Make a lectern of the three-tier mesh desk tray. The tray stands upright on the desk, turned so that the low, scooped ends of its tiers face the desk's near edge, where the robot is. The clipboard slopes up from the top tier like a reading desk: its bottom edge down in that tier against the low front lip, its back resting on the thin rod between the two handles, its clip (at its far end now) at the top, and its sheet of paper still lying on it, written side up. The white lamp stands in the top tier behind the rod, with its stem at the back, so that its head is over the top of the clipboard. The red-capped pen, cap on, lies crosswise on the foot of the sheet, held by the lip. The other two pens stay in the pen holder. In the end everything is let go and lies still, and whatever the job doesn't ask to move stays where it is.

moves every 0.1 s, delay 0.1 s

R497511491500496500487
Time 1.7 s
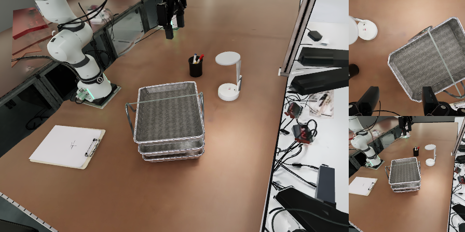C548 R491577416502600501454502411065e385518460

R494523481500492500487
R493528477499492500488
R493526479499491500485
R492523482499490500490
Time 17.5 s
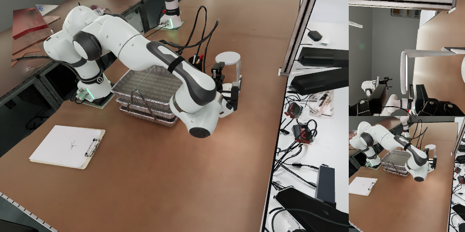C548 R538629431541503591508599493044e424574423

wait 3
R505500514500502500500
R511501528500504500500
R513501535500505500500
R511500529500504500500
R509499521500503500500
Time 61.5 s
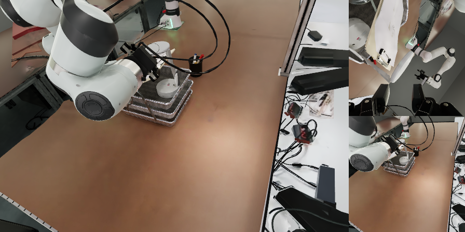C548 R465586403507530595440425528036e388538419

R502484524489513496500
R500497529489515499500
R500509534488514500500
R503511535488513500500
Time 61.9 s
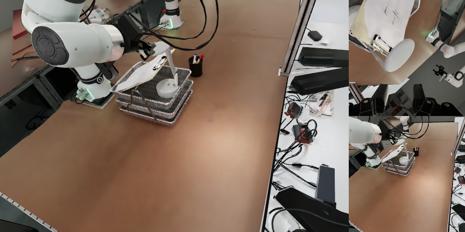C548 R467577413529547583444437554037e376520445

R507509535487510500500
R508506534487509500500
R510502534486507501500
R510501534486507500500
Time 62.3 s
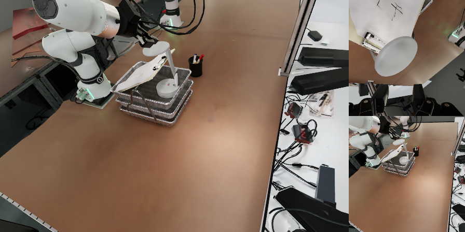C548 R469579427540562568453450573037e366514471

R511501533485505500500
R511501532486505500500
R514504532487504501500
R514508531488504501500
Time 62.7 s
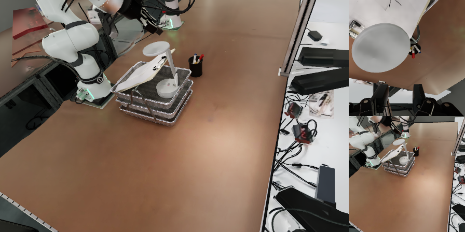C548 R474579441544575550459468585037e357517493

R515511529489504501500
R515512527491505501500
R515515527493505501500
R515518526493504501500
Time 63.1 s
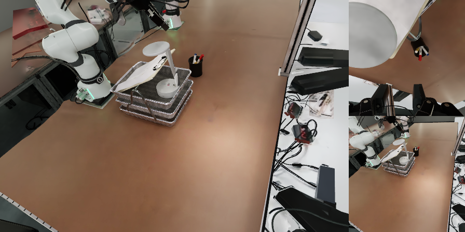C548 R480583454546582535465480592037e351522505

R516519525494504501500
R516520525495504502500
R516521524495504502500
R516522522496504502500
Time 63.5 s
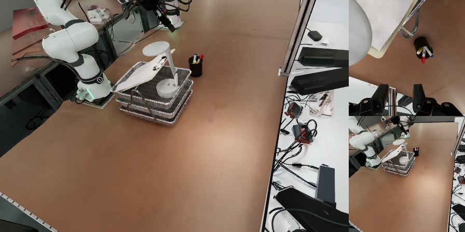C548 R486591464546585525470488595037e349525511

R516522523496504502500
R515523522497504502500
R516523522497504501500
R516525521498504501500
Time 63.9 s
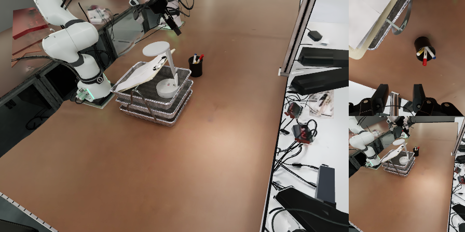C548 R492600474545587518476492597037e351527514

R516525521498504502500
R517525520498504502500
R518524520498504502500
R517526520499503502500
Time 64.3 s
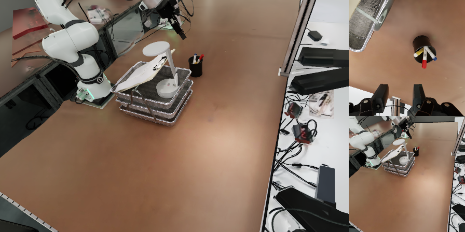C548 R498611482544589512482495598037e355527515

R517526521499503502500
R518525520499504502500
R517525521499504502500
R517525521499503502500
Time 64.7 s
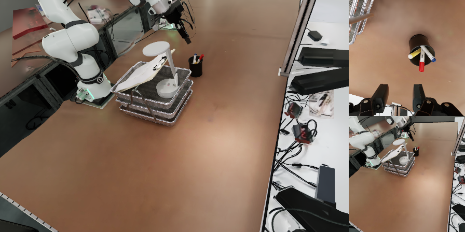C548 R504621490542590508488497599037e363527516

R517526521499503502500
R517526521499504501500
R517525521499504501500
R515522520499503501500
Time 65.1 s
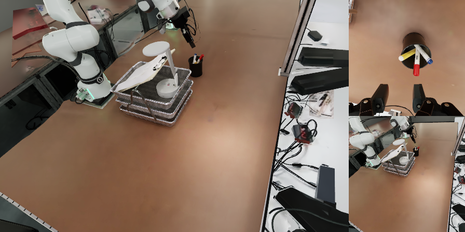C548 R510632499540591505493498600037e371529519

R514519516499503502500
R511515513e511519520
R507509510e505516517
R505507509500501501500
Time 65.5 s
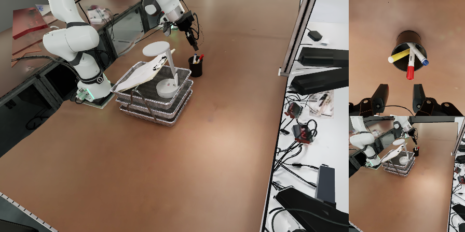C548 R514639504539592501497500600037e377535526

R505507509
R506508508
R505507506
R504506507500501500500e502513512
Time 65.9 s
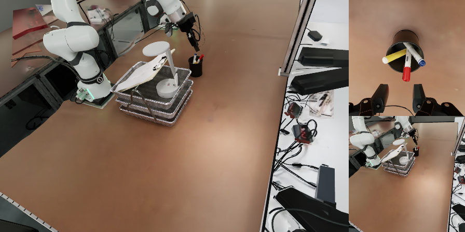C548 R516642506538593501498500600037e378540530

R504505508e501516514
R504507508
R504505507501501501500
R503502504
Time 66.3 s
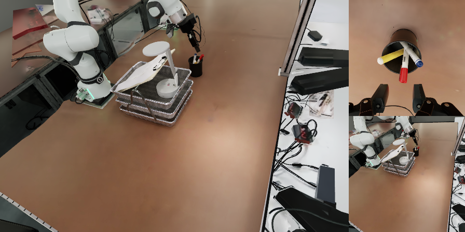C548 R517645508538592499499501600037e379544534

R502501503e502504503
R500502503e500504503
R500501503
R500500504
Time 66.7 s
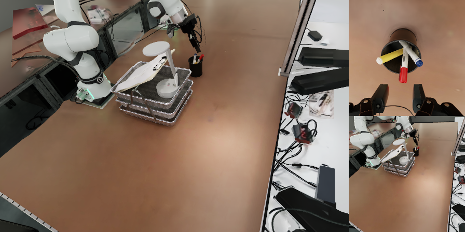C548 R517645508538593500500500600037e379545534

R500500504
R500500502
hold
hold
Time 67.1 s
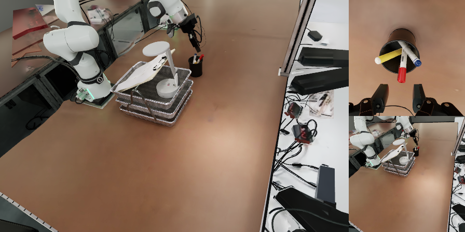C548 R517645509538593500500500600037e380546535

R505515500500505501500
R510529500500510501500
R514534498498510501500
R512525499498506500500e512534519
R509516502e507525513
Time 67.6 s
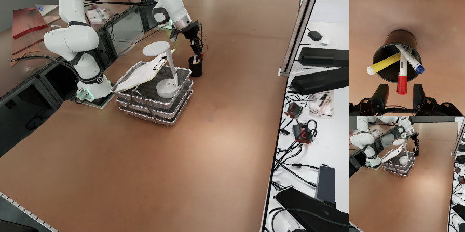C548 R521656508536593495511501599037e385553538

R505509501
R503505499500501500500
R502499499500501500463
R500499501500500500463
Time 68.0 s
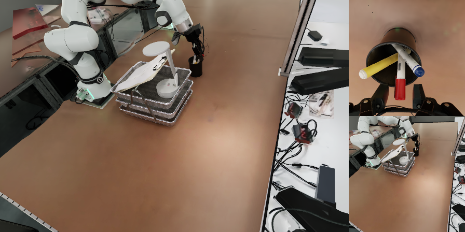C548 R522659508536593495513501599037e386559541

R499500500500500500464
R499500500500500500471e498504503
R499500500500500500478e498504503
R500500500500500500485
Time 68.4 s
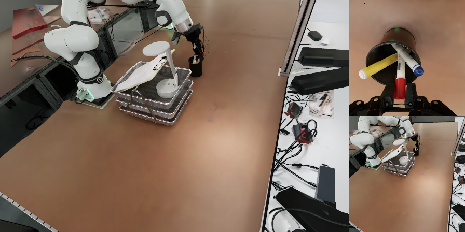C548 R522659508536593495513500599015e386559541

R500500499500500500485
R501500499500500500485
hold
hold
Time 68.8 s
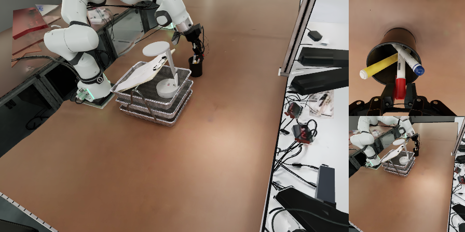C548 R522659508536593495513500599015e386560542

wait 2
R506492499
R511484499
R514479498
R513481498e505506501
R516474498e505507502
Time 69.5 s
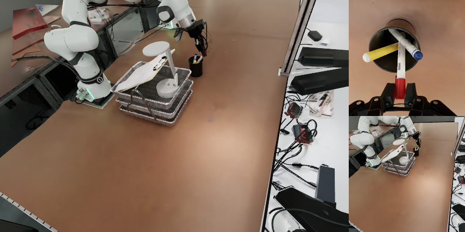C548 R526653508536593495513500599015e387559541

R520466498
R514455499
R506448497
R498454501e492496501
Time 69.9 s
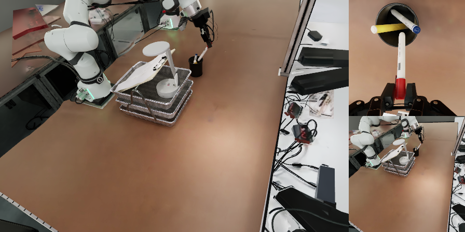C548 R534636507536593495512500599015e390560541

R497466502e493505505
R499488499
hold
R500501498
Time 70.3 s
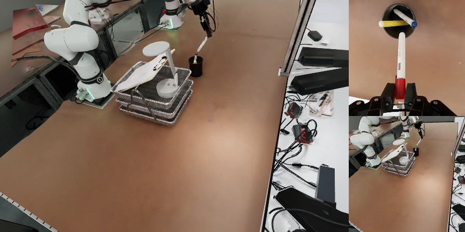C548 R533625507535593495513501599015e388560541

hold
hold
hold
hold
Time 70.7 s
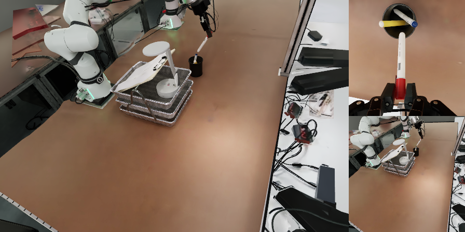C548 R533625507536593495513500599015e388559541

hold
R484498498500497502490
R469496497500495505490
R463494497501495506490
R466493497500494506490e481498504
R467496494499494506490e484503506
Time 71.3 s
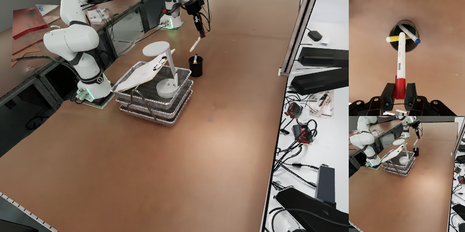C548 R522623506530595498506501600015e381555540

R465497493499494506490
R464496496500494506490
R463494495500493507490
R465494494499493507490e484498501
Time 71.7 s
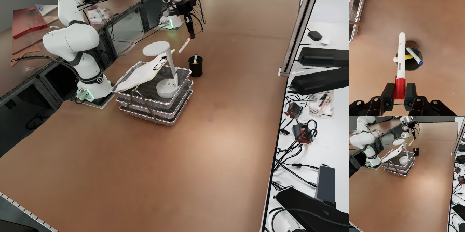C548 R508622504521598499496502600015e374554541

R465495494498494507490e485502503
R464497494497494507490
R464496494498493507490
R464495492498493508490
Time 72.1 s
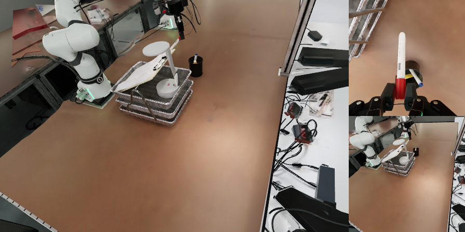C548 R493621501510599498485504599015e368552541

R465496491497493508490
R466497492497493508490
R465498492496493508490
R465498490495492509490
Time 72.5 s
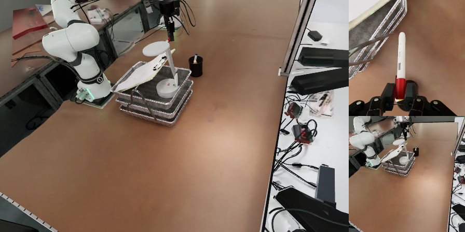C548 R478620498498600494474505596015e361551540

R467499488493492509490
R467500487493492509490
R467501486494490508490
R466501486495489508490
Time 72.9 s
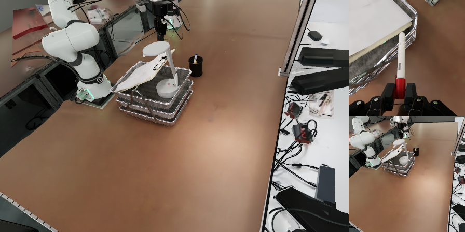C548 R464620493486598484460509591015e356551540

R467502485496489507490
R468503486497488507490
R468503485498487507490
R468503484498487506490
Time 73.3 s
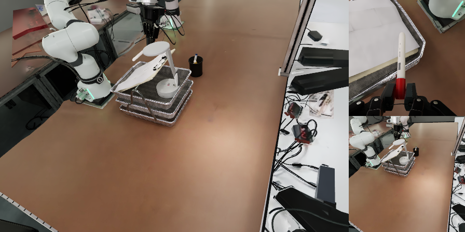C548 R451622486479595476443508582015e348552540

R469504483499487505490
R469505483500486505490
R469505482500486505490
R471504482501485505490
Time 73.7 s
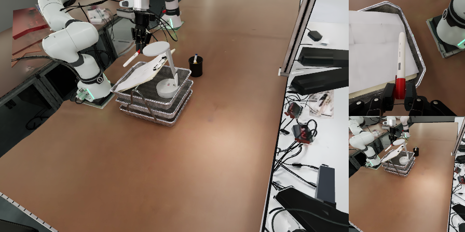C548 R437625479475592470426502568015e338552537

R471505483502485505490e471500487
R471506482503485504490
R476516485502487503490
R481525489501490502490
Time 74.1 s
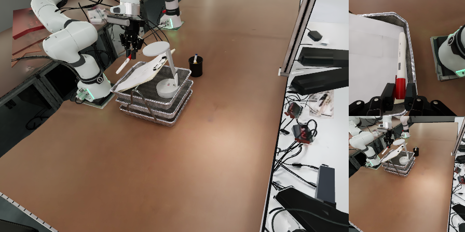C548 R427627473475591468414495551015e329552533

R487527491501493502490
R495523495501497500490
R500522499
R502519502
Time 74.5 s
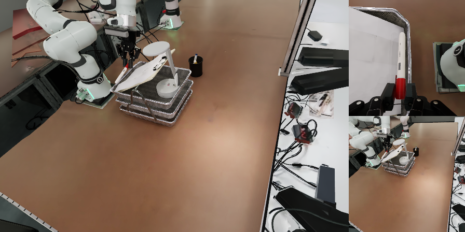C548 R420637469476591466409491542015e323553530

R501514502
R501505501501500499514
R501501502501500500511
R501500501501500500511
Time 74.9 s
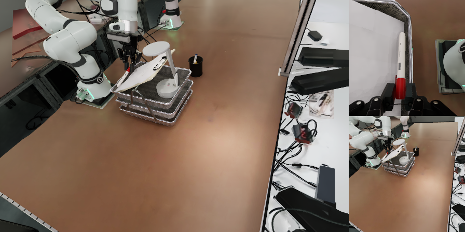C548 R420643469476591466409491541018e324552530

R501500501500500500506e501503503
Re500505504
R502499501
hold
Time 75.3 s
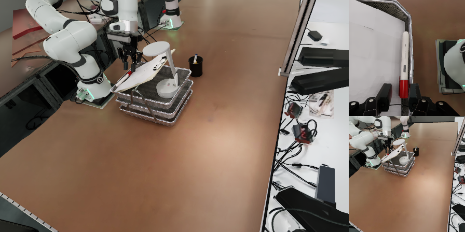C548 R421643469476591466409491541026e325552530

hold
hold
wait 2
R500482500
R500464500
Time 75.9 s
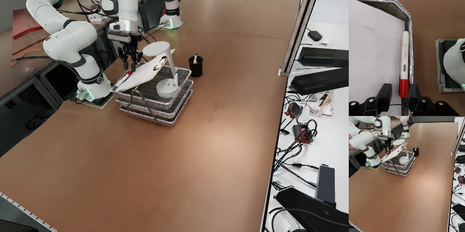C548 R421643469476591466409491541026e325552530

R499446500500500500524
R498443500500501500524
R499453499500501500537
R499464499500500501530
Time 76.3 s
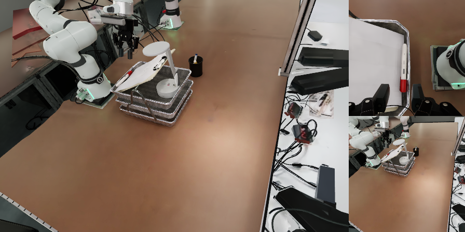C548 R421622470477591466409492541038e323555531

R499484498500500501524
R499495498500500500518
R499502499500500500511
R500501499500500500505
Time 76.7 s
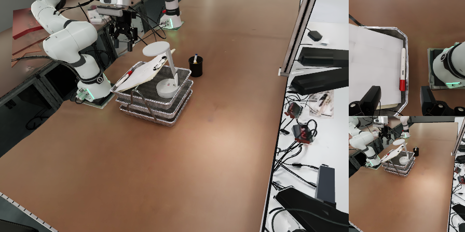C548 R421615469476591467409491541063e324555531

hold
hold
hold
hold
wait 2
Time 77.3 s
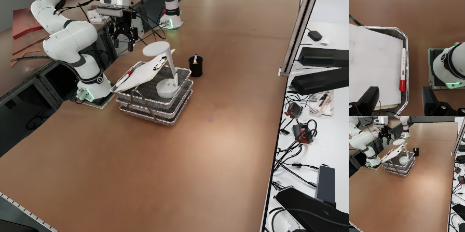C548 R421616469476591467409491541065e324555531

hold
hold
hold
hold
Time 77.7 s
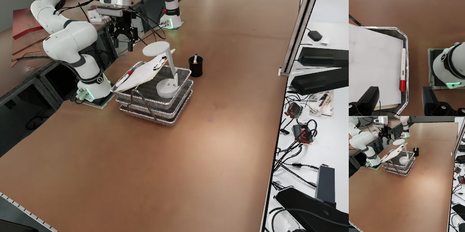C548 R421616469476591467409491541065e324555531

hold
hold
hold
hold
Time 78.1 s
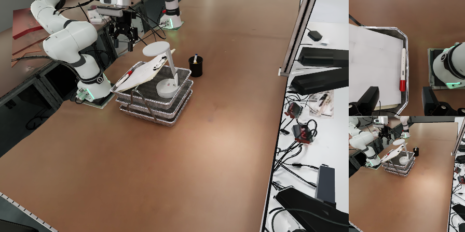C548 R421616469476591467409491541065e324554531

done
